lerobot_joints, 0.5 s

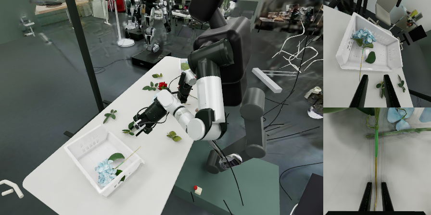R joints -18 -29 39 -99 -17 65 -81, 235 -131 20, 17 14 -98, 61 -80 -1, 19. L joints 11 43 -12 -135 -20 83 -40, 251 413 218, 50 57 -65, 84 -13 53, 32. Camera -157 845 880, 38 -65 -66, -87 -50 -1
{"right_j1.pos": -17.9, "right_j2.pos": -29.3, "right_j3.pos": 39.1, "right_j4.pos": -98.7, "right_j5.pos": -17.1, "right_j6.pos": 65.3, "right_j7.pos": -81.2, "right_grip.pos": 21, "left_j1.pos": 11.0, "left_j2.pos": 43.3, "left_j3.pos": -12.1, "left_j4.pos": -135.2, "left_j5.pos": -19.9, "left_j6.pos": 83.0, "left_j7.pos": -39.6, "left_grip.pos": 36}

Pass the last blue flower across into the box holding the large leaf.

{"right_j1.pos": -17.6, "right_j2.pos": -30.1, "right_j3.pos": 38.7, "right_j4.pos": -102.1, "right_j5.pos": -17.4, "right_j6.pos": 67.9, "right_j7.pos": -80.6, "right_grip.pos": 0, "left_j1.pos": 11.0, "left_j2.pos": 43.3, "left_j3.pos": -12.1, "left_j4.pos": -135.2, "left_j5.pos": -19.9, "left_j6.pos": 83.0, "left_j7.pos": -39.6, "left_grip.pos": 37}
